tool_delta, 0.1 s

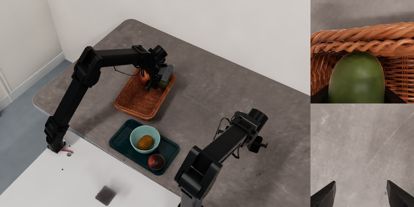R 322 1023 638, 17 89 42, 92 0 -38, 52. L 30 1109 1024, 34 90 26, -46 40 -79, 50. Camera 1154, 0 78 63, 100 0 0

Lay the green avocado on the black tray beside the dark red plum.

R500500500500500500501 L500500500500500500459
